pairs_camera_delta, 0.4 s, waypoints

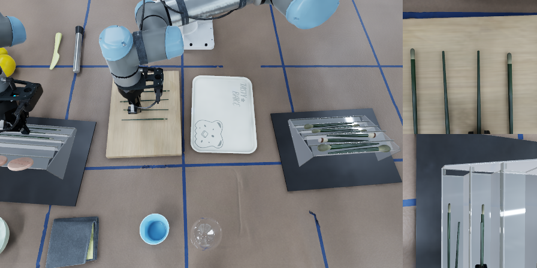R -539 -11 791, -8 63 77, -3 77 -64, 3. L -214 -89 874, -6 41 91, 5 91 -40, 15. Camera 808, 6 -41 -91

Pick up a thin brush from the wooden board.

R: position x=+1 y=+0 z=+1 grip=-3 | L: position x=+0 y=+1 z=+2 rotation rx=-0.3 ry=-0.4 rz=-0.2 grip=-1
